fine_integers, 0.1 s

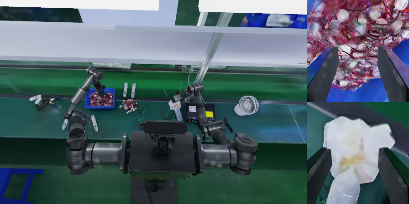R 540 -163 99, 29 16 -94, 46 -89 -1, 36. L 561 467 129, 1 0 -100, -82 -58 -1, 30. Camera -174 49 1324, 49 -1 -87, 1 -100 2
53969,-16320,9874,-29327,-7070,-4906,3640,56104,46729,12860,-27839,14400,-59,2983

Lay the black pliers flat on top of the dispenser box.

49620,-21367,9613,-29560,-6967,-4494,3630,55926,46727,12563,-27846,14457,3,2990
